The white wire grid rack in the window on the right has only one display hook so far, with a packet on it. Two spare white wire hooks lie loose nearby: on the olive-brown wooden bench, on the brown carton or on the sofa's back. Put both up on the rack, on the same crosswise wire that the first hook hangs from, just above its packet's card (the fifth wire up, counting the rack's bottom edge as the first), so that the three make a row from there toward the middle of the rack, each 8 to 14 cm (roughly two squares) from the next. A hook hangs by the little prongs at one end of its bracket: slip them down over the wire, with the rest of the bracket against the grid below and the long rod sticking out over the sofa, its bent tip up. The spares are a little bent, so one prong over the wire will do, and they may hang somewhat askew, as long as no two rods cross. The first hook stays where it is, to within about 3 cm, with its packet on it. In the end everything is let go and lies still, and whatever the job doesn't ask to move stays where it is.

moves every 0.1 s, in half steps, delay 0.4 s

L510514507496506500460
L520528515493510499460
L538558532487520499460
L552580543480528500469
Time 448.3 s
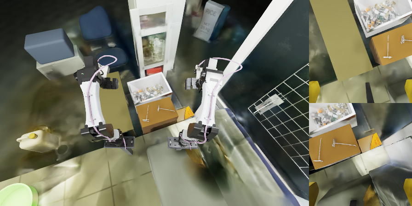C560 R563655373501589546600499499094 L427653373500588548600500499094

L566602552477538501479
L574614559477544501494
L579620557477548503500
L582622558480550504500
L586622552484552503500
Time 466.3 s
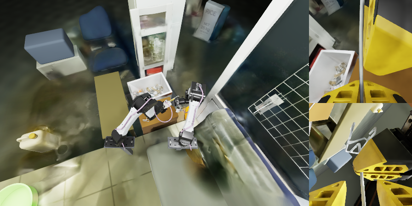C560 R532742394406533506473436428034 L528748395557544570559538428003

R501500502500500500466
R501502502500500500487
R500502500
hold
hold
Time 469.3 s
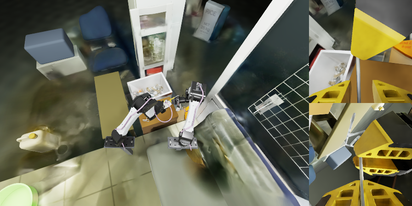C560 R532741396406532508473437427003 L527748394557544569559537428023

R555480496514486468497 L413454455478474494500
R576462484522478451497 L402504480462460497500
R590438482533472440497 L393556494447450504500
R600414485539468430497 L386612504437444510500
R604408483540466428497 L382640495432442514500
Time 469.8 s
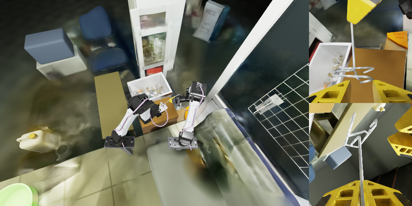C560 R534740398406535507472440425003 L517743382556549567557535426024

R606408473537464425497 L394648487432442514500
R607410466533464425497 L404656481431442513500
R609404461532464423497 L417648475431442513500
R611392460532464423497 L424638470431442513500
R612378457533464420497 L434624463431442513500
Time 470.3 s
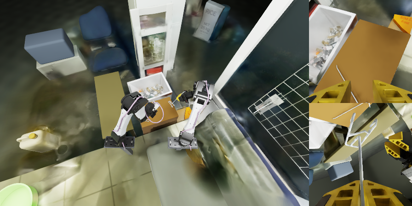C560 R550728396422562505467466412003 L499751381538568562576514437024

R614368457533466420497 L438616457430440515500
R609362450533468420497 L440606452432444519500
R608356446531472421497 L439598446435446522500
R601354441529474422497 L441594445446456521500
R596348440529478422497 L443594449457466521500
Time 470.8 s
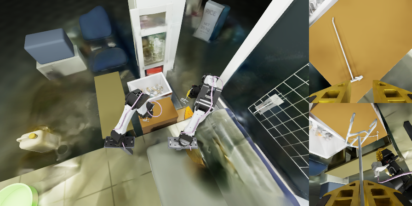C560 R568708391451587510477498403003 L489774381519589541593498462024

R589348435527480423497 L449582453469478518500
R586346432528484424497 L459566461478484514500
R583344425528486424497 L467542471485490511500
R579342422528488424497 L473530479489492509500
R574342415525492423497 L474524481491494510500
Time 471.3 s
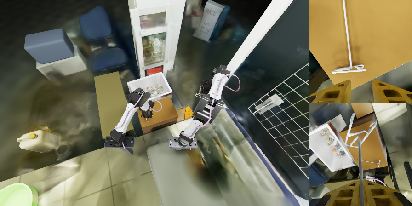C560 R583681381486596524495524403003 L485789379507598519599496487024

R572342414524494424497 L472524482490494511500
R571346408520496421497 L471524480490494511500
R569346404518498420497 L471524478490494511500
R571352397510498417497 L473520477491494510500
R571350393504500415497 L477512482493496510500
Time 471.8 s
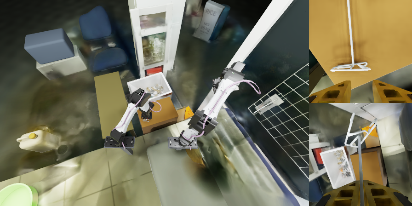C560 R595654366519589541512539409003 L483792378505599515599497489024

R576360388494500415497 L486504493498498505500
R577366388485500415497 L494500501
R585382384472500416497
R590392382462500418497
R592410377451498428497
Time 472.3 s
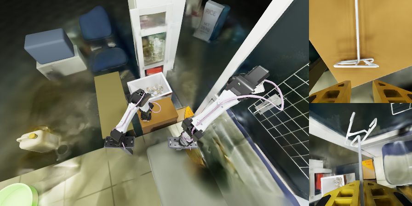C560 R608630345551573546524539411003 L481795375502599511600499492024

R594420371444498433497
R595442369438496444497
R592460366434494455497
R582478364432492464497
R574492361429492472497
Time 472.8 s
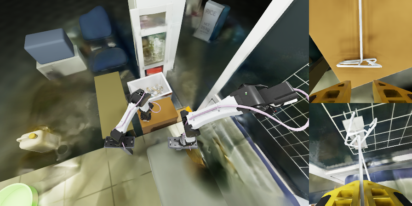C560 R623619318575559529526513404003 L480795376500599511600501492024

R564498372433490477497
R555502382437490482497
R557496412446490482497
R560492432455492482497
R556480464465494480497
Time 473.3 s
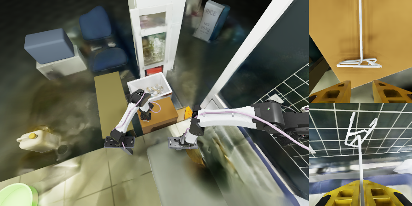C560 R637622289581558509525480405003 L480795375500599511600501492024

R549470478473498479497
R537464484478502479497
R528462484482504479497
R520462480483504481497
R518464481486504482497
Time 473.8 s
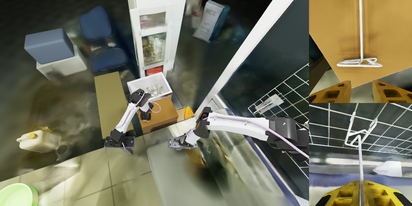C560 R645629276580560502531462413003 L480795375500599511600501492024

R518464481486504482497
R518464481486506482497
R514466483488504483497
R512470488489504485497
R508476494493502488497
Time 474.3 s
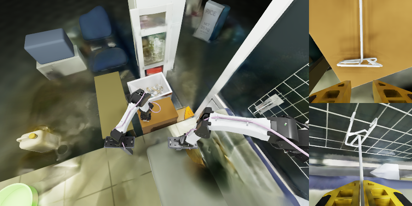C560 R647629276580559501531460414003 L480795375500599511600501492024

R505482496494502492497
R500490500
R497494503
R493496505
R493496505
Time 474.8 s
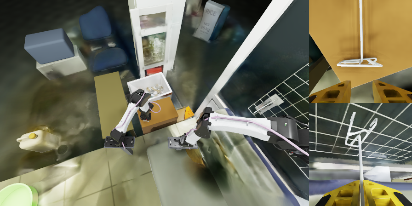C560 R649626273584554496527453416003 L480795375500599511600501492024

R493496505
R495498504
hold
hold
R500504500
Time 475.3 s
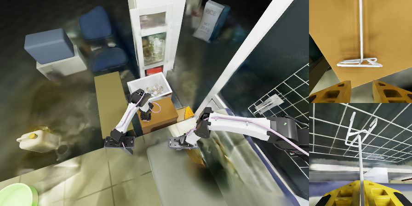C560 R649625273585553496526452416003 L480795375500599511600501492024

R501504497
R502504499
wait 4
R517502510504498500497 L500512511
R533500521505496498497 L501526523
R548498529509496496497 L504538533
R558496527510498493497 L502542539
R557490521511500491497 L499540533
R551484517509500490497 L499542529
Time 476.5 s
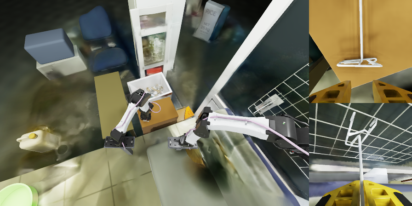C560 R649624275585553497527451417003 L480796376500599511600501492024

R546486510507502490497 L499546522
R543488508505504491497 L496550515
R534498503504504494497 L494542507
R526504500504504494497 L494532501
R517508495504504494497 L496518500
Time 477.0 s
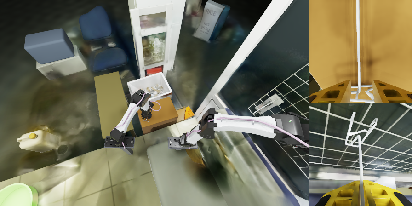C560 R658626281585552503530455416003 L481804384501599513600500493024

R513518494503504497497 L499508503
R505514496502504495497 L500504504
R503506497501502493497 L500504504
R504502498502502490497 L499504503
R501500497503502492497 L499506503
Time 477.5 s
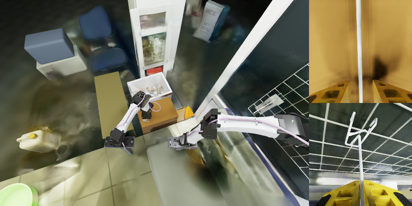C560 R662629282585552503530456415003 L481810384501599512600500492024

R501504497502502495497 L498506501
R499508498 L497504497
R499514498 L497502497
R498514496
R498512496
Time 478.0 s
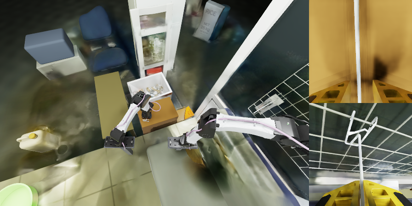C560 R662632282586551502528455415003 L481811385501599513600500492024

R497512499
R497512499
R497512499
R497510499
R498510501
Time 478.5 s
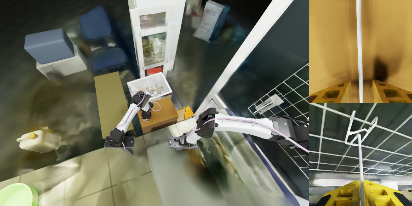C560 R662632282587549501527454416003 L481811385501599512600500492024

R498510501
R498510501
R498510501
R499510503
R498510501
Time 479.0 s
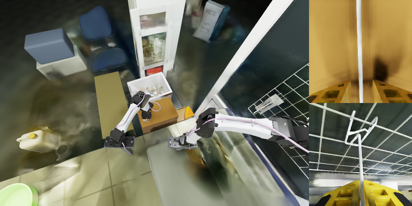C560 R662633282588548501527454416003 L481811385501599512600500492024

R498510501
R498508501
R499508503
R499508503
R498508501
R498508501
R498508501
R499508503
R499508503
R499508503
R498508501
R500506500
R500506500
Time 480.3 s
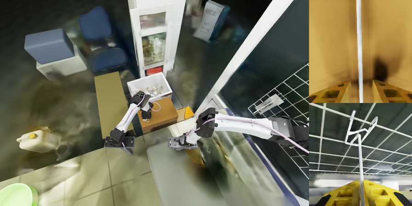C560 R662633282588548502526455415003 L481811385501599512600500492024

R501504502
R500502500500498500531 L500500500500500500477
R500500500500500500531 L500500500500500500477
R504492498498500496521 L500500500500500500492
R511464495494502485500
R514460492493502484500
R514460492493502484500
R513460490493502484500
R513460490493502484500
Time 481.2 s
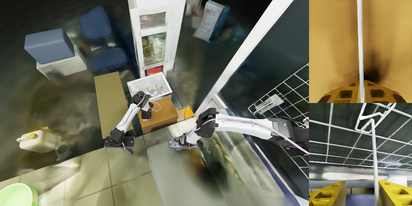C560 R660638283583555504531460414033 L481811385501599512600500492003

R514460492493502484500
R514460492493502484500
R512462493494502485500
R509466492494502487500
R507478495496502491500
R503492497
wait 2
R498504501
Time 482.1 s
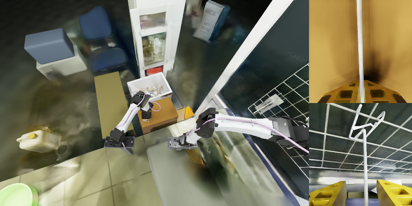C560 R662634282586550503528456415033 L481811385501599512600500492003

R498506501
R498506501
R498506501
R498506501
R498506501
R498504501
R498504501
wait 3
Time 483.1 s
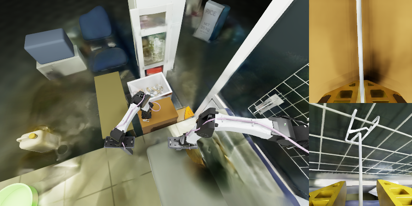C560 R662633282587549502527455415033 L481811385501599512600500492003

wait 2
R486488504503498497500 L500492500
R474478505504496494500 L499482498
R447454514506492489500 L501462497
R422428521507490482500 L501442497
R401420563518490486500 L509410505504502498498
R393426599530490493500 L521384519511504495498
R396450626541492508500 L542390532525512491498
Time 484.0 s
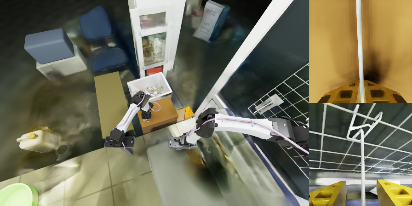C560 R661634282587549502527456415033 L480811384501599511600500492003

R402472641547494519500 L555408535534520487498
R402484636551498526500 L563428529540528487498
R400492625550504530500 L566436526545530487498
R393498614548510536500 L570428535549530487498
R390500609547512538500 L578414549556528482498
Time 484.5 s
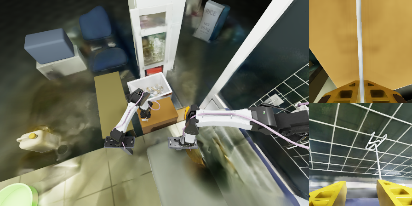C560 R644620297590543513530463412033 L480798382501599512600500490003

R398518601544516546500 L586404556559528481498
R406532594538520553500 L587398558558526479498
R424558592530524559500 L588394557558526479498
R442580593521528563500 L587390554557526480498
R461606591509530566500 L586386552557528480498
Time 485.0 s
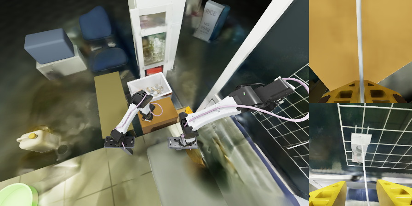C560 R624618328579552534543494410033 L488791379510595529596498472003

R471616589500532565500 L589382548558528479498
R475624583492534562500 L590378546558528477498
R474630579489532559500 L592376541558528477498
R470636572484530557500 L595372537558526477498
R468638566481530556500 L597368532559526476498
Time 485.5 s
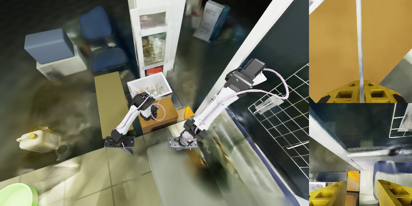C560 R609630353557571541538521410033 L500780382525584548589500454003

R462640563479528557500 L595372528555522476498
R455644561477528558500 L593378527552520475498
R445648554474528561500 L578404538541512478498
R438646549473528562500 L569424548533508481498
R428646540472530565500 L556440548525502482498
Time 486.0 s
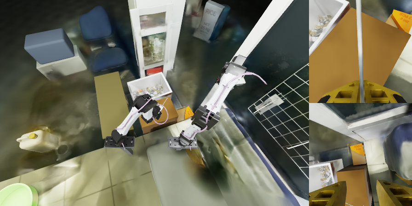C560 R604656370531591526518521404033 L513767384541568561579507439003

R420644537470532566500 L540458537519502488498
R411640532470534566500 L520476520512500493498
R406636530468534566500 L512482512510500493498
R398626527466536567500 L511478510510500493498
R394618527466538567500 L512474512509500492498
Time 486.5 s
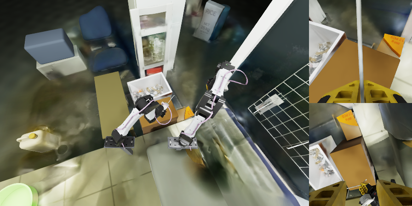C560 R595685382498600507498507400033 L525758388551554567575511434003

R386608524464538568500 L515472513509498492498
R380600520462538569500 L515472513509498492498
R375590520461540570500 L512474512509498492498
R371584519458540569500 L510478509508500492498
R375572518458538564500 L507484506505500496498
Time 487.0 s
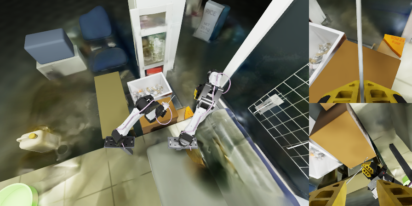C560 R579713389460591492482484403033 L525759389551553567574512434003

R381560517458536560500 L505492502
R396544513465532550500 L503496501
R412532508469528540500
R435516500477520527500
R450510496480516520500
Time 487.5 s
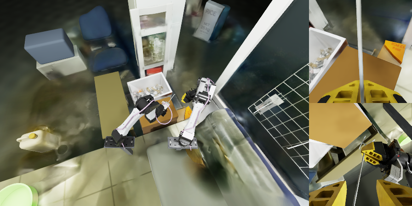C560 R558733394428568487476457413033 L526756390553549570575512435003

R468504492482512514500
R480502489481510512500
R486498489482508510500
R487496486482506510500
R486496484480506509500
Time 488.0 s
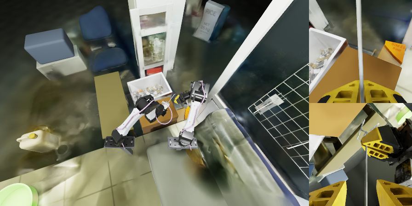C560 R545740396417555490475447419033 L527756390553549570575512435003

R488496481480506509500
R488496481482504508500
R490498482484502507500
R492498486487500506500
R494498492493500503500
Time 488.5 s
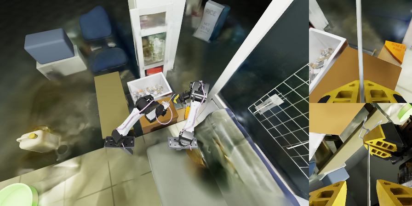C560 R544740397416554492474447419033 L527756390553549570575512435003

R499496498
R501496502
R502496504
R502498504
R502498504
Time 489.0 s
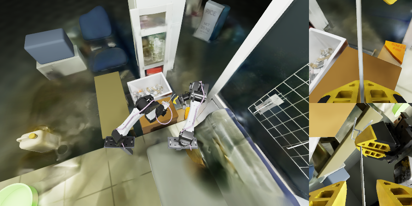C560 R542740395414550489475439424033 L527756391553549570575512435003

R502498504
R502498504
R502498504
R502498504
R502498504
R502498504
R502498504
R502498504
R502498504
R502498504
R502498504
hold
R482510499
R466518497
R463520494
R462516497
R470512502
R475510502
R477506503
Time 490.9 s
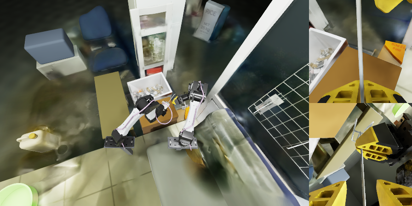C560 R540742394414550488476439424033 L527756391552549570575512435003

R480502504
R485498505
R486496504
R486496502
R483498501
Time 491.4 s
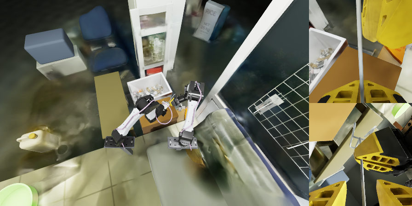C560 R534746393414550487476439424033 L527756391552549570575512435003

R485496500
R490494502
R495492502
R498492501
R498490501
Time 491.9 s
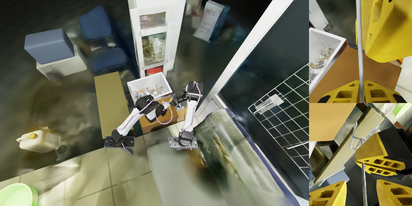C560 R531748393415551488475440424033 L527756391552549570575512435003

R497490499
R498490501
R498494501
hold
hold
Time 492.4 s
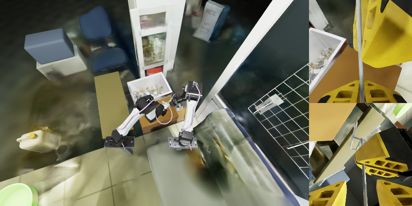C560 R530748393414551488475440424033 L527756391552549570575512435003

R499502498500500500466
R499502498500500500466
R500502500500498500487
hold
hold
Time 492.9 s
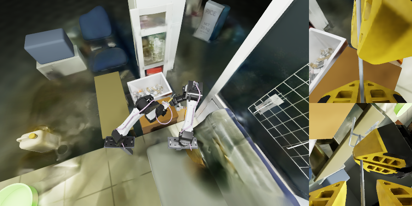C560 R530747393414550489475440424023 L527756391552549570575512435003

hold
hold
hold
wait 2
R501504497
R501504497
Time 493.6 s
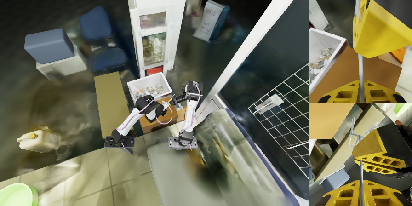C560 R530747393414550489475440424003 L527756391552549570575512435003

R501504497 L499504498
R501504497 L499504498
R501504497 L499502498
R501504497 L498504496
R501504497 L498504496
R501504497 L499502498
R501504497
R501504497
R501504497 L499504498
R501504497
R499504498
R499504498
R499504498
R499504498
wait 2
L499500498500500500528
L498500496500500500528
R502502499 L490492487500500500519
R503500501 L479484477
R513498510503500497497 L461464456
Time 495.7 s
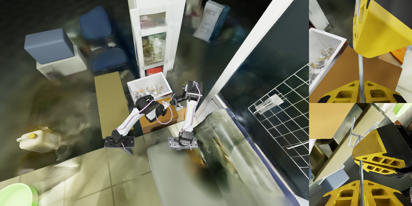C560 R530747393414550489475440424003 L527755391552549570575512435007

R522496515504498494497 L455436443505498496500
R548472516512494482497 L460426443508498492500
R573446512517490473497 L467428455509496492500
R601408502522486460497 L476446475508494492500
R621368506532482449497 L479460487507492495500
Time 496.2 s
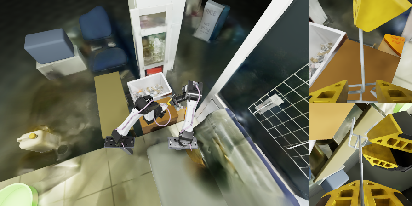C560 R530747394415551488475441423003 L521756384551553567574513434030

R627342501540476441497 L488472499507492495500
R627340490539472439497 L493480505505492496500
R620350469532468438497 L497486508505492496500
R616360456527466438497 L497486508503492497500
R611360445527466436497 L497486508503492497500
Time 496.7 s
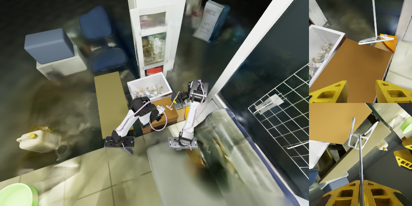C560 R545738396427567491470456416003 L515747374554551567572512432030

R610352441527466436497 L497488508503492497500
R607344440528466435497 L496490506504494498500
R606340438528466435497 L495494504
R600340434528466435497 L497496503
R597342432528468435497
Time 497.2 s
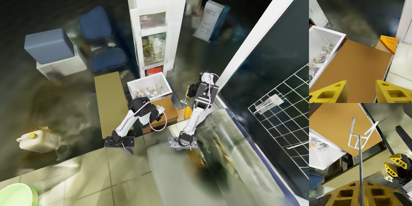C560 R567711392456590498476486404003 L515745374554550568573512433030

R593340429528470435497
R589338428528472435497
R585336426529474433497
R582336423529478433497
R578338418529480431497
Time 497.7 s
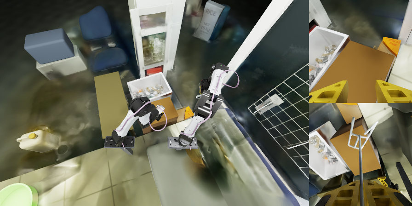C560 R585683382489599511493510401003 L514745375552549570575513435030

R574336415528484429497
R571336412524486426497
R567336409522488425497
R564338402517490423497
R562340397513492420497
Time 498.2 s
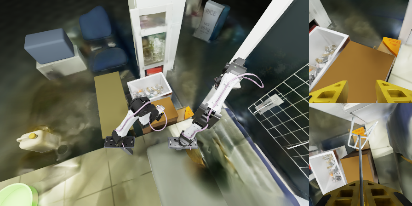C560 R600656367521594528511526404003 L514744375552549570575513435030

R562344392505492417497
R560346388498492416497
R567366383486490419497
R572386379475490423497
R577428381464486437497
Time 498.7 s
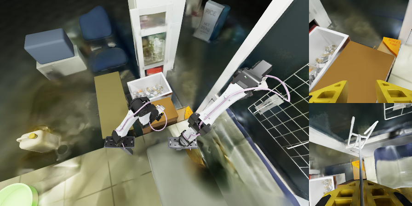C560 R613632346552578536523527407003 L514744375552549570575513435030

R579460387459482450497
R575492406461478465497
R573506422464476472497
R574504455473476477497
R573496472479480477497
